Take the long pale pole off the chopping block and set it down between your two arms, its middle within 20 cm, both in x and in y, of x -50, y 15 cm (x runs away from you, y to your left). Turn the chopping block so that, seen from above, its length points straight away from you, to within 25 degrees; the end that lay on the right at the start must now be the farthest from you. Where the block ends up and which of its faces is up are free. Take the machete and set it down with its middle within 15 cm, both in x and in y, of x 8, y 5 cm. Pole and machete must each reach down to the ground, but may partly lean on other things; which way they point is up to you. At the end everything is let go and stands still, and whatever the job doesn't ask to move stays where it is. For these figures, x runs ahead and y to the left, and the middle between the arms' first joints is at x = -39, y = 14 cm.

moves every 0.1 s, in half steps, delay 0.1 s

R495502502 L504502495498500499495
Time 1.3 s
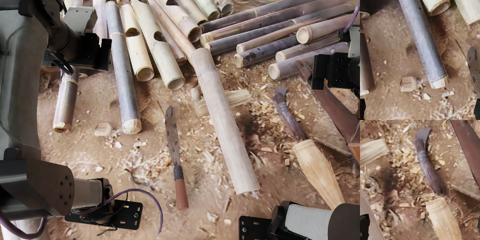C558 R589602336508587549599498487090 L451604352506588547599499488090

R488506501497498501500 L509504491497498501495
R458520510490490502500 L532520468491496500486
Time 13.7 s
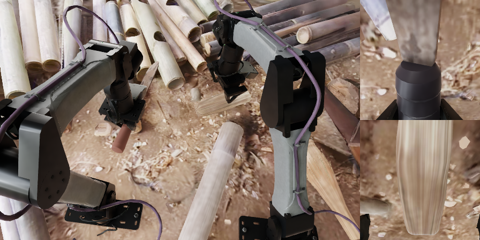C558 R541656372499600498537498407089 L468646332500600496597499475029

R506498501 L502482510508498497490
R507498499 L500482509507500499490
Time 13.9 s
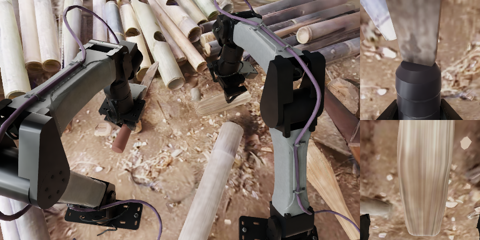C558 R540656373499600498537499407089 L468646332500600496597499475029

R507498499 L502482510507500499490
R505498498 L502482510507498499490
R505498498 L502482510508498497490
R507498499 L500482509507498499490
R507498499 L502482510507500499490
R505498498 L502482510507500499490
R505498498 L502482510508500497490
R505498498 L500482509508498497490
R505498498 L502482510507498499490
R507498499 L502482510507500499490
R505498498 L502482510508500497490
R505498498 L502482510508500497490
R507498499 L502482510507498499490
R505498498 L502482510507498499490
R505498498 L502482510507498499490
R505496498 L502482510507500499490
R505496498 L502482510508500497490
R505496498 L500482509507500499490
R505496498 L500482509507500499490
R505496498 L502482510507498499490
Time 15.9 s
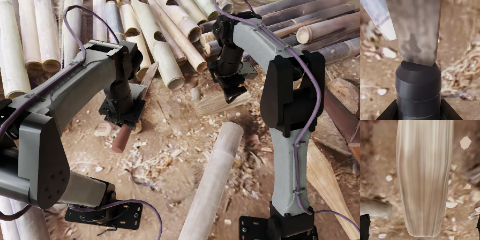C558 R541657373499600498536498407089 L468646332500600496597499475029

R506494501 L502482510507498499490
R506494501 L502482510507500499490
R506506501 L500482509507500499490
R506518501 L500482509507500499490
R508548501 L502482510508500497490
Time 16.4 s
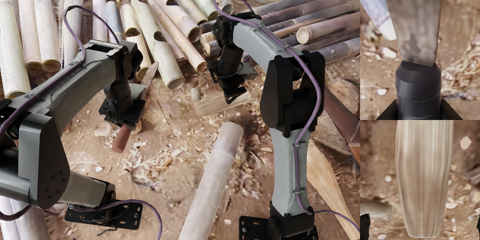C558 R541658372499600498536498407089 L468646332500600496597499475029

R508568506 L500482509507498499490
R507576510 L502482510507498499490
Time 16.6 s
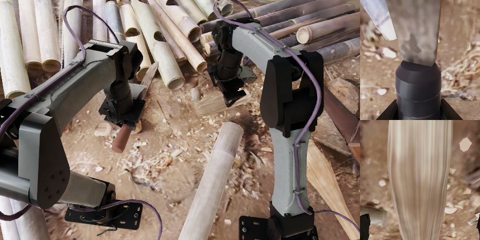C558 R541662371500600496536497407089 L468646332500600496597499475029

R504574515507502499500 L502482510507500499490
R501564518 L502482510508500497490
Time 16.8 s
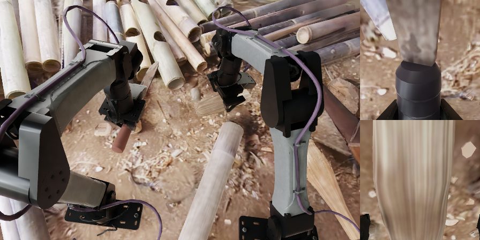C558 R542667371500600496536497407089 L468646332500600496597499475029

R501554516 L500482509507500499490
R502536514 L503482508507500499490
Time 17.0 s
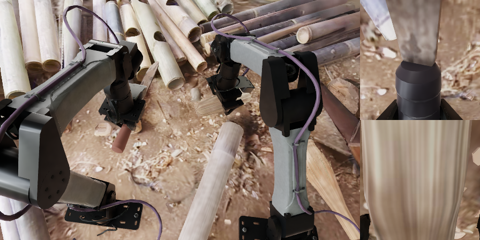C558 R541672371500600497536498407089 L468646332500600496597499475029

R502522510 L503482508507500499490
R504514506 L500482509507498499490
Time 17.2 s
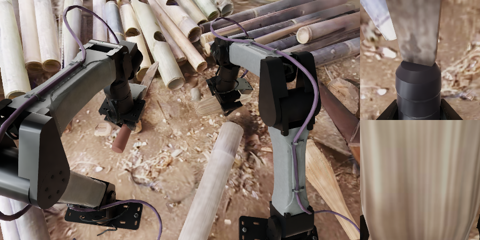C558 R541674372499600499535499407089 L468646332500600496597499475029

R504512502 L500482509507498499490
R505512498 L500482509507498499490
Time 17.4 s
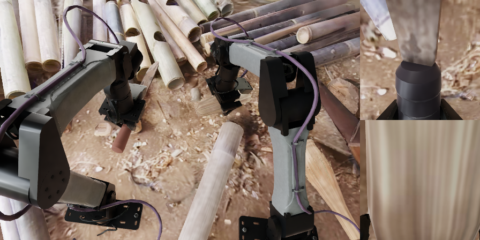C558 R541674373499600500535500406089 L468646332500600496597499475029

R505512498 L502482510507500499490
R505510498 L500482509507500499490
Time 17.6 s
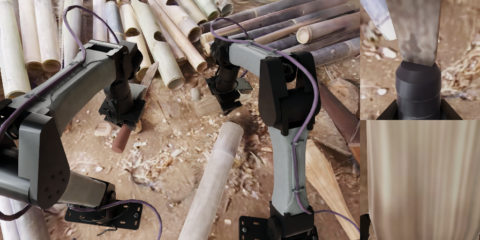C558 R541675373499600500535500406089 L468646332500600496597499475029

R505508498 L502482510508500497490
R503508497 L502482510507500499490
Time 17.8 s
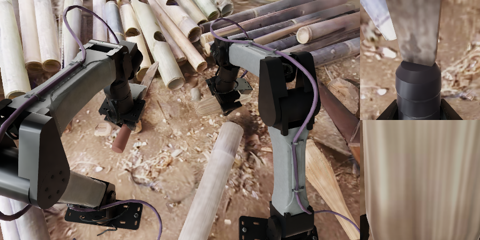C558 R541675373499600500535500406089 L468646332500600496597499475029

R503506499 L502482510507498499490
R503506497 L502482510507498499490
R503506499 L500482509507500499490
R503506499 L500482509507500499490
R503506499 L500482509507500499490
R503506499 L502482510507498499490
R503506497 L503482508507498499490
R503504499 L501484507507500499490
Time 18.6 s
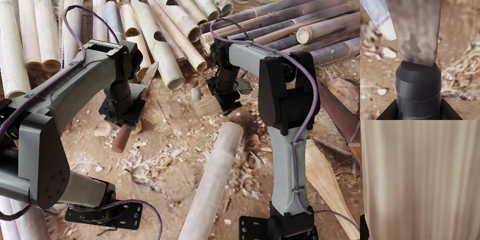C558 R541675373500600499535500406089 L468646332500600496597499475029

L501484507507500499490
L501484507507500499490
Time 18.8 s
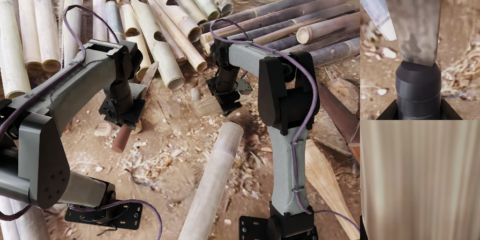C558 R542676373500600499535499406089 L468646332500600496597499475029

L501484507507500499490
L501484507507500499490
L501484507507498499490
L501484507507498499490
L501484507507500499490
L501484507507500499490
L501484507507500499490
L501484507507500499490
R500500500498500499460 L501484507507500499490
R500500500498500499460 L501486507507498499490
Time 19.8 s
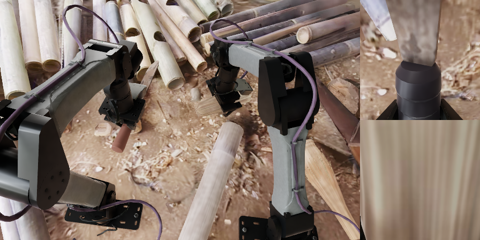C558 R542676373500600499535499406081 L468645332500600497597499475029

R501500498497500501460 L499490506
R502500496497500501460 L498496504
